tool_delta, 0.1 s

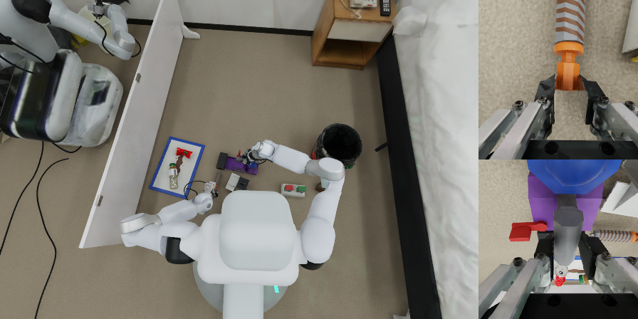R 20 1349 460, -45 89 11, -23 0 -97, 24. L -159 1459 288, 9 91 41, 98 0 -21, 22. Camera 1491, 0 95 32, 100 0 0

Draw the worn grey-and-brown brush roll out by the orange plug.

R500500500500500500476 L507502483500501500478
